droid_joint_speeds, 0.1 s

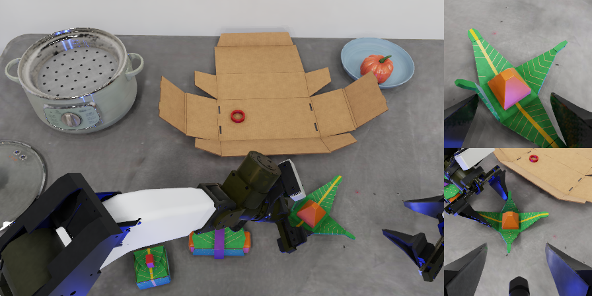R joints -30 56 46 -59 -48 -63, 232 -282 161, 54 54 -64, 71 -71 0, 64. L joints -51 122 76 4 20 20, 299 -157 38, 15 -76 -64, -98 -20 0, 77. Camera 1 9 689, 57 -1 -82, -1 -100 1

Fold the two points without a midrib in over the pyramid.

[0.00, 0.00, 0.00, 0.00, 0.00, 0.00, 0.27, -0.35, 0.03, -0.01, 0.10, -0.86, -0.14, 0.06]
